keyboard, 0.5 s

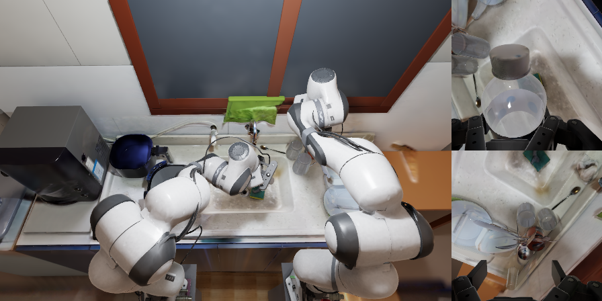R 374 881 668, 22 96 14, -51 0 86, 88. L 137 1030 525, 28 94 21, -48 33 -81, 65. Camera 1277, 0 84 54, 100 0 0

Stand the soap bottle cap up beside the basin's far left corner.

R> x1 L> a52 r19 w18 k4 q3 l7 x40
